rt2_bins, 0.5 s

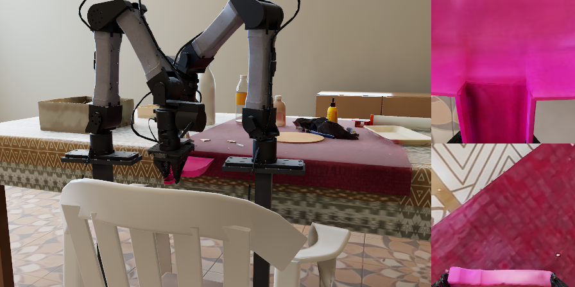R 198 50 56, 41 23 -88, 65 -75 11, 49. L -26 14 -45, 15 -1 -99, -15 -99 -1, 26. Camera -1063 -323 261, 96 20 -19, 21 -98 0

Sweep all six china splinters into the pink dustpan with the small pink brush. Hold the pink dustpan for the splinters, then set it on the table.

0 90 109 131 108 162 115 235 128 128 129 129 128 127 255
